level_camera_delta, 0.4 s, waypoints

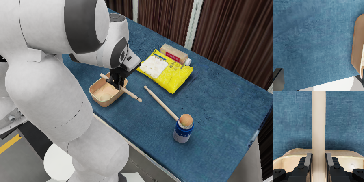R -71 787 656, -1 100 -2, -63 -2 -77, 14. L -235 724 854, 10 92 -37, 71 -33 -63, 85. Camera 889, 0 78 62, 100 0 0

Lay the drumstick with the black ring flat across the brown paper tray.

R440504508502504500486 L500500500500500500501
